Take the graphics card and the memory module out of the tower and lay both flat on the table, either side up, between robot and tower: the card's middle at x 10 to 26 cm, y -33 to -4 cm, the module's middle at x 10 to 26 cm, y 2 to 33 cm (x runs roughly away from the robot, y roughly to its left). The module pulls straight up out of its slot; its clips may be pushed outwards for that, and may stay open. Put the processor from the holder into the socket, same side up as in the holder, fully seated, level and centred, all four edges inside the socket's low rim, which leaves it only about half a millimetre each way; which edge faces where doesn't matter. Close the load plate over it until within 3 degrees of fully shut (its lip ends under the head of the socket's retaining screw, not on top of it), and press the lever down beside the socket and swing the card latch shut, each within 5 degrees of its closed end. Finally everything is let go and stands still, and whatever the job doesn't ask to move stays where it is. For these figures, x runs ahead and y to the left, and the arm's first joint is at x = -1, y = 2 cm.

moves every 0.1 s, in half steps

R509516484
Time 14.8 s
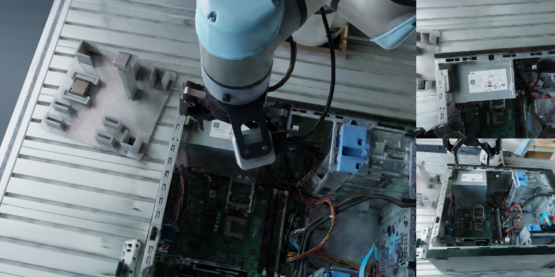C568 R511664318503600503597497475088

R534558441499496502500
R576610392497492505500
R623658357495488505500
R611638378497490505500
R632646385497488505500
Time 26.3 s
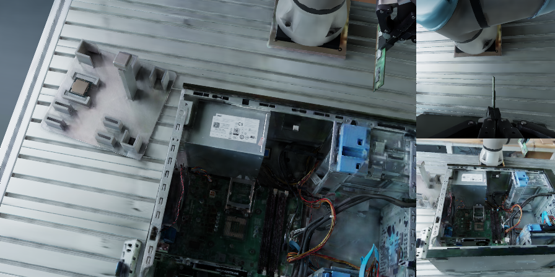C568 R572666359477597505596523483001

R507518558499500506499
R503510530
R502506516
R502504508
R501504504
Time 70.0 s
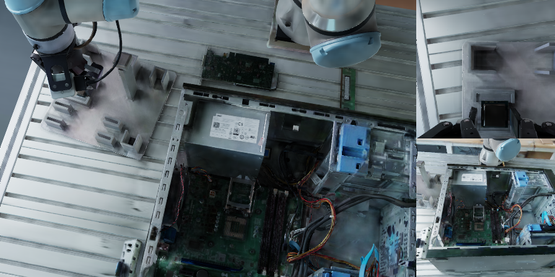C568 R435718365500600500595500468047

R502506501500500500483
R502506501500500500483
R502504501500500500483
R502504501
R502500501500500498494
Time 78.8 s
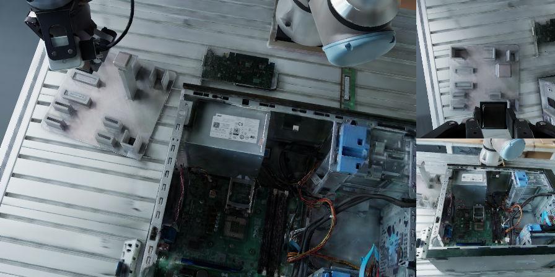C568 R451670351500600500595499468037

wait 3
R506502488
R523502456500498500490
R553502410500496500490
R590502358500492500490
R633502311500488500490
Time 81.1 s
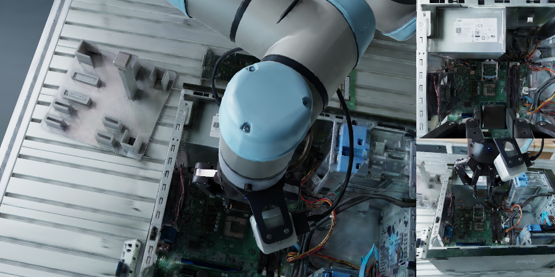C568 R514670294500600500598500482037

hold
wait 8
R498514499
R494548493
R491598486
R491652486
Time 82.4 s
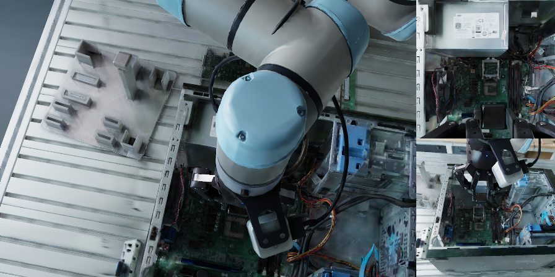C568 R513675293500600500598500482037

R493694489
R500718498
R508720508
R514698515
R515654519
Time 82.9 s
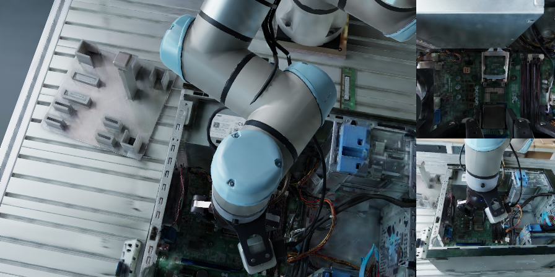C568 R513705292500600500598500482037

R514604515
R511562512
R506532507
R505516505
R503508503
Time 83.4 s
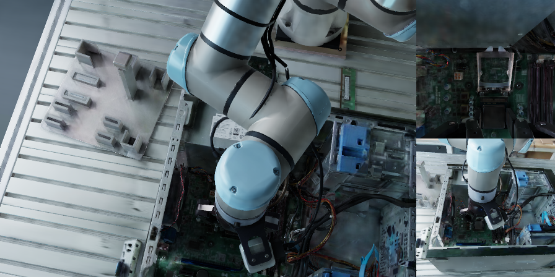C568 R514715294500600500598500482037

R503504503
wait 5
R500500498
R500502498
R500504498
R500506498
R500508498
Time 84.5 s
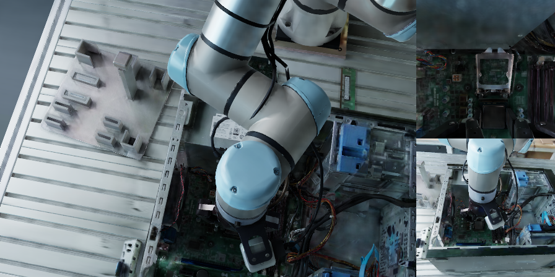C568 R514716294500600500598500482037

R500510498
R500508500
R500508500
R502508500
R502506500
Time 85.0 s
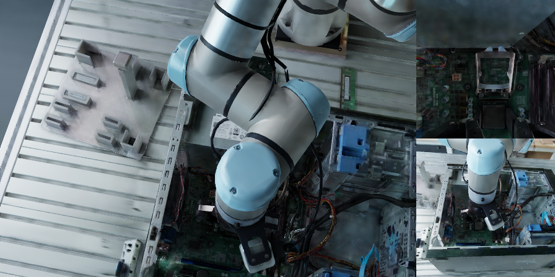C568 R514717294500600500598500482037

R502506500
R502504501
R502504501
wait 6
R498496499
R498492499
R498494499
R498496499
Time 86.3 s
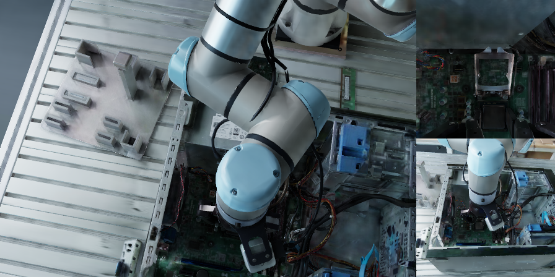C568 R514717294500600500598500482037

R498496499
R498498499
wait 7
R498496499
R498492499
R498496499
R500498500
R500502500
hold
hold
hold
R500504500
R500504502
R500504502
R500504502
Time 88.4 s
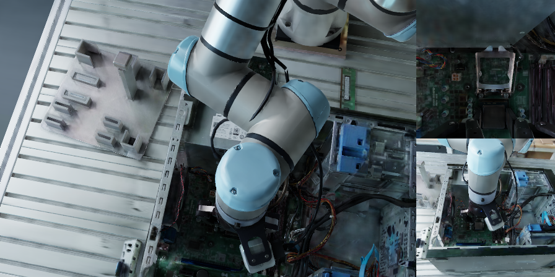C568 R514717294500600500598500482037

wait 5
R500496498
R500492498
R500494500
R500496498
R500496498
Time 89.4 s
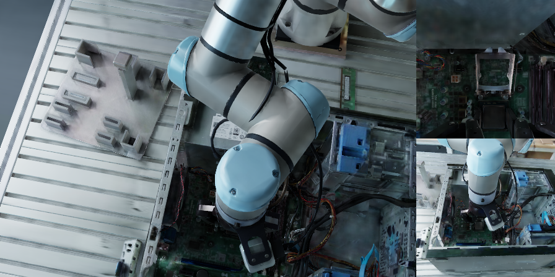C568 R514717294500600500598500482037

R500498498
R500500498
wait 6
R500496500
R500492500
R500494500
R500496498
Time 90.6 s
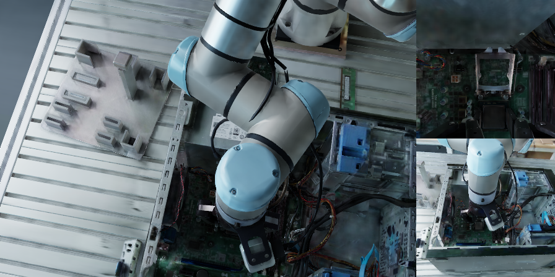C568 R514717294500600500598500482037

R500498498
hold
R499500496
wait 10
R500496502
R500494502
R500496502
R500498502
hold
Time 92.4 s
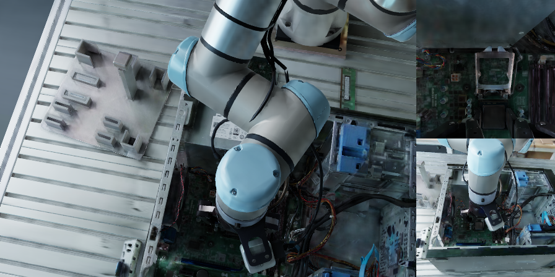C568 R514717294500600500598500482037

R500500500
R500502500
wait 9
R500496500
R500492500
R500494500
R498496500
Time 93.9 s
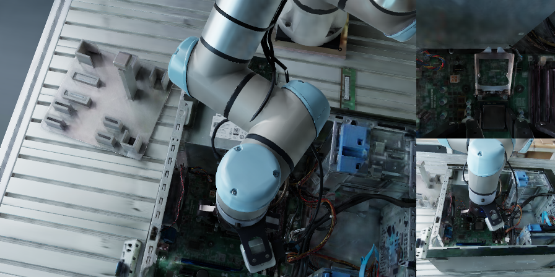C568 R514717294500600500598500482037

R498496499
R498498499
R498500499
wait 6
R498496500
R498492500
R500494500
R500496500
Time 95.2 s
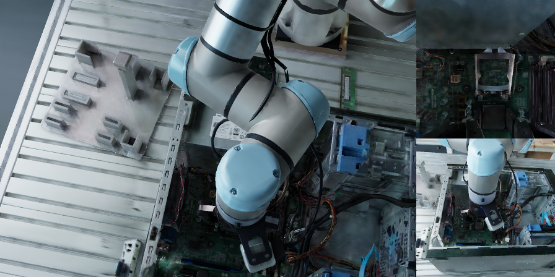C568 R514717294500600500598500482037

R500498498
hold
R500500498
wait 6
R500500500500500500514
R500500500500500500508
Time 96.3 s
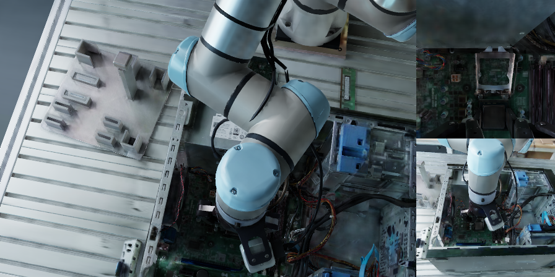C568 R514717294500600500598500482037

R500500500500500500508
R500500500500500500508
hold
hold
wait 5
R500488500500500500509
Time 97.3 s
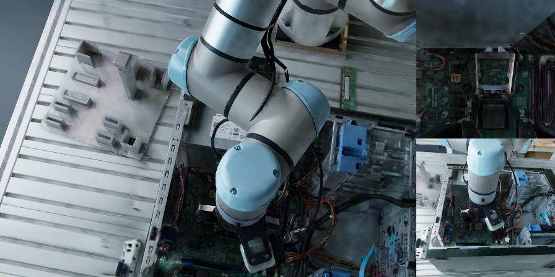C568 R514717294500600500598500482044

R500476500500500500509
R500470500500500500509
R498472499500500500509
R497478497
R498486499
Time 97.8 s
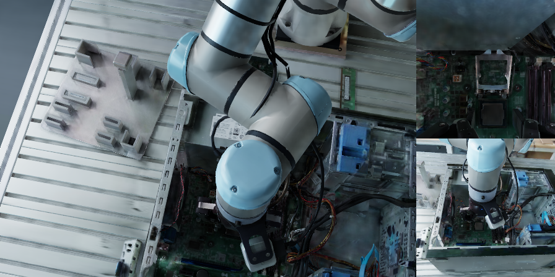C568 R514714294500600500598500482054

R498490499
R498492499
R498494499
R497496497
R498498499
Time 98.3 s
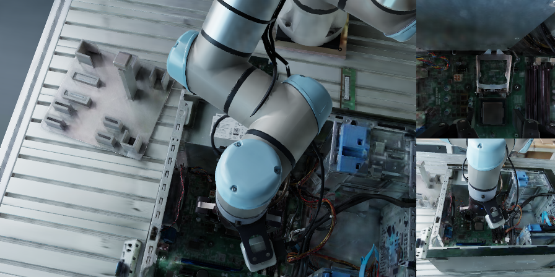C568 R514714294500600500598500482054

R500498498
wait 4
R501502506504500499500
R504504518514502497500
R507506537527502494500
R512504559543502490500
R516498578555502487500
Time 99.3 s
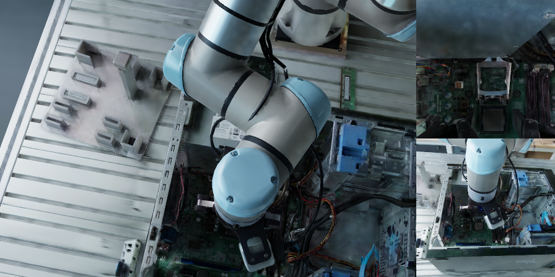C568 R515714298502599510598499481054

R517488591563500488500
R517476592565498487500
R515470585559498490500
R511472567548498493500
R508480545532498495500
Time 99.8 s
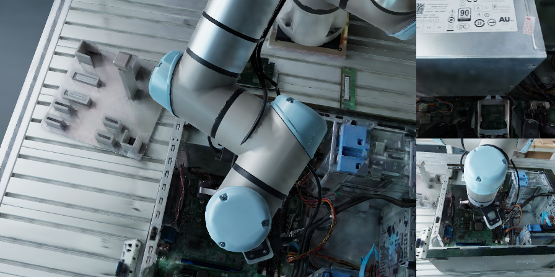C568 R517710310508592539598500481054

R506488527520498497500
R503494514510498498500
R502498508
hold
hold
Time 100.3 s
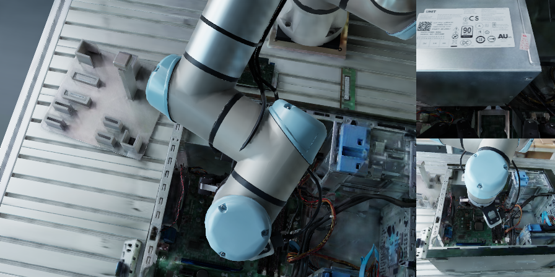C568 R517709313508589544598500482054

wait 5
R500502500
R500504500
R500506502
R503508503
R503508505
R503508505
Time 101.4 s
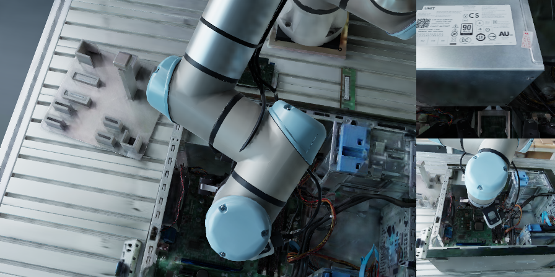C568 R517710313508589544598500482054

R501508506
R501508504
R501508504
R501508506
R501508506
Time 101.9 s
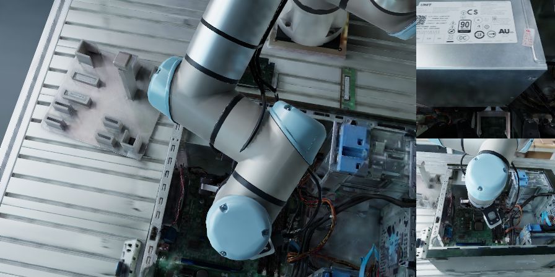C568 R518711313508589544598500482054

R501508506
R501506504
R499504504
R499502504
hold
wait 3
